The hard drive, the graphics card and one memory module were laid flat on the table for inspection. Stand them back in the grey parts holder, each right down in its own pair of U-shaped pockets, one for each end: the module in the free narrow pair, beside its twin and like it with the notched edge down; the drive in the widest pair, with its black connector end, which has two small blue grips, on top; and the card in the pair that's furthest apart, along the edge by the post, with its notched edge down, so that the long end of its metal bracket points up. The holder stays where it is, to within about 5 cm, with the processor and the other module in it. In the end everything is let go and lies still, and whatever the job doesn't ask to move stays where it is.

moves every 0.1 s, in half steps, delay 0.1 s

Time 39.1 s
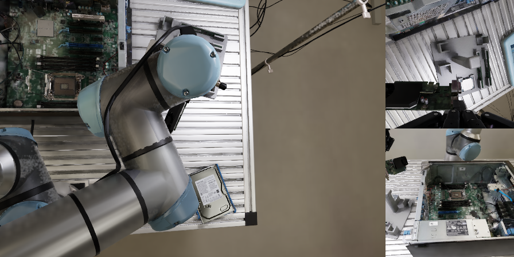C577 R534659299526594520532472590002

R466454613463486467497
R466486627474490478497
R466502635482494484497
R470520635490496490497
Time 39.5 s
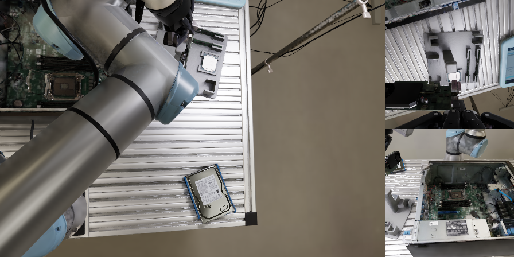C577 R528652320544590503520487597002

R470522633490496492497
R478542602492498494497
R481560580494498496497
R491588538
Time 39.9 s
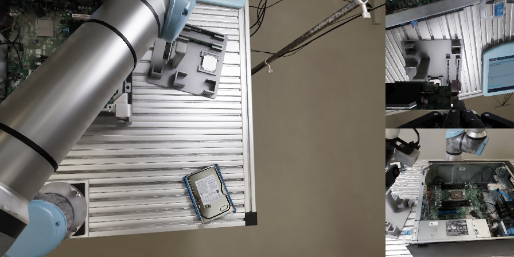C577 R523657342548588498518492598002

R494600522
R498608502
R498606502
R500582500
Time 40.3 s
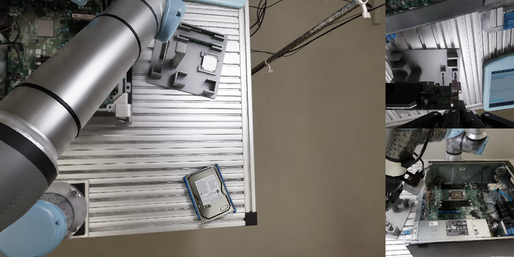C577 R522675346549587498518492598002

R500560500
R500528500
R498514498
R500502500
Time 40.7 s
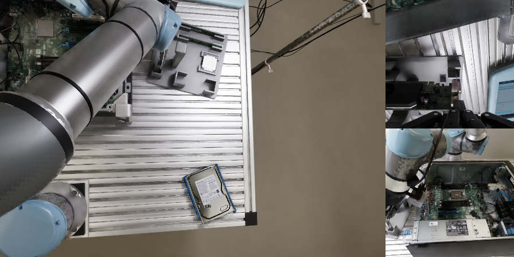C577 R522685346549587498518493598002

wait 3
R498502502
R496506502
R496516502
R496524500
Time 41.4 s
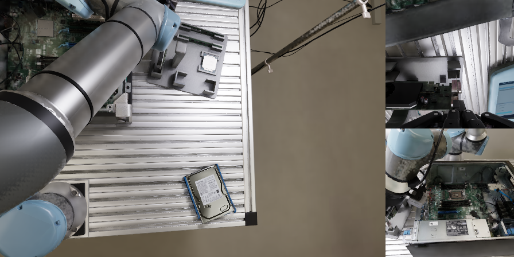C577 R522685346549587498517493598002

R498530498
R498530498
R498528500
R498526500
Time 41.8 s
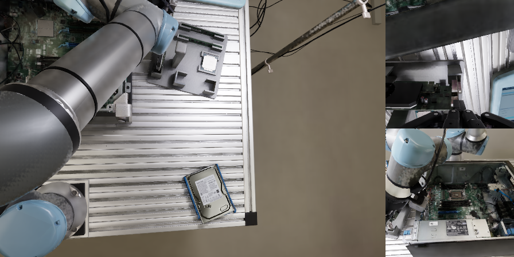C577 R522690346549587498517492598002

R500524500
R500522498
R500516498
R498512498
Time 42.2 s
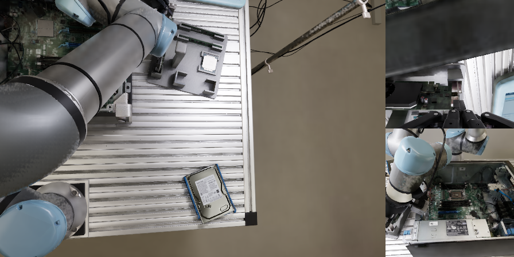C577 R522694346549587498517492598002

R500506498
R498506498
R498506498
R498506498
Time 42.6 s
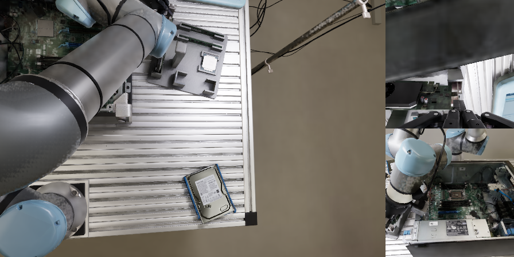C577 R522695346549587498517492598002

R498504498
R498504498
R498506498
R498506498
R498504498500500500540
R498504498500500500540
R498504498498500502540
R498502498498500502531
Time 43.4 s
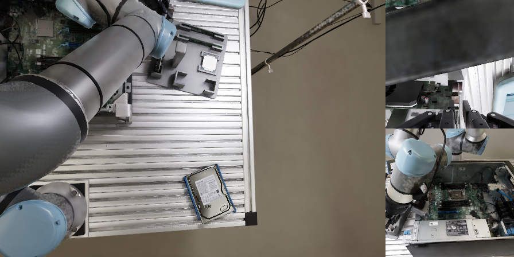C577 R522695346549587498517492598021

R490484500500500500519
R484464500502500500507
R478434500
R478418502
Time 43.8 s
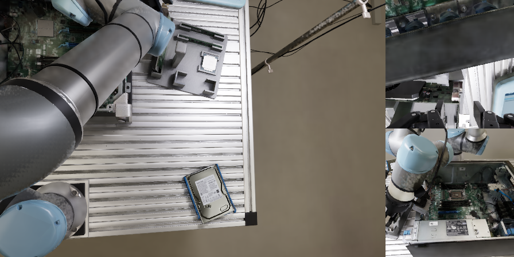C577 R520692346549587498518493598046

R484424502
R492444502
R498472500
R500486502
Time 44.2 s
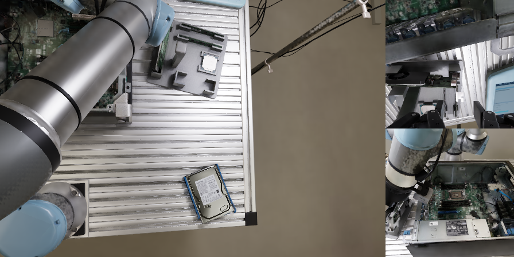C577 R517680346548587498517492598046

R500496500
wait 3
R508490470516530502500
R517484440532560505500
R525480410546590509510
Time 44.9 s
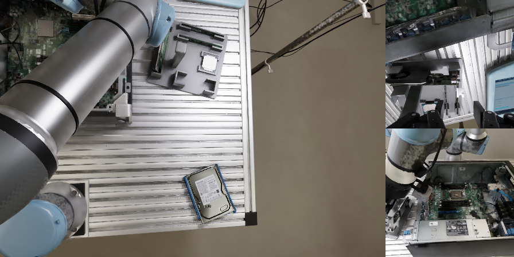C577 R518678343548588498527487595046

R526480404548598513510
R528480400548604513515
R530482399546604513506
R528488400542606511506
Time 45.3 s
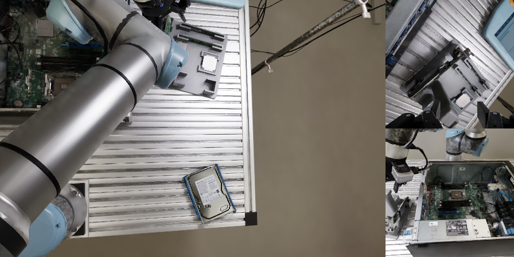C577 R523674326540592498578467554059

R528492398542606511500
R528498400540608511500
R528500398538608511500
R528506400534610513500
